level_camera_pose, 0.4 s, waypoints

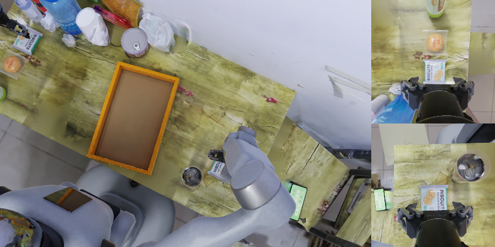R 140 1354 42, -8 99 -15, -90 -1 44, 102. L -631 1288 535, 0 100 0, -90 0 44, 101. Camera 1383, 0 99 15, 100 0 0
R535838260492599485410499544102 L342822384500600500410500544101

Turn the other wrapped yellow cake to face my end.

R539821265491598485413499549102 L342822384500600500410500544102
